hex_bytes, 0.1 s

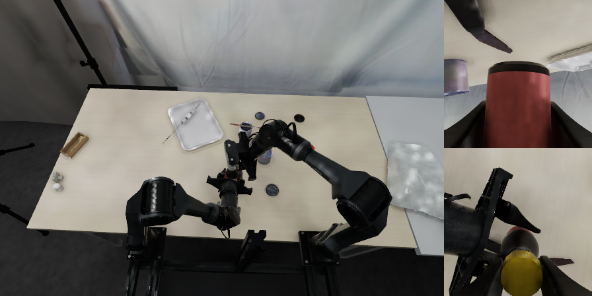R 50 724 372, -38 92 3, -16 -10 98, 30. L 34 831 383, 12 51 85, -96 -16 23, 49. Camera 931, 0 86 52, 100 0 0

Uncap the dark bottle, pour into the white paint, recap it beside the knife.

7FC7FD804800800800FFF800800800800800800F27
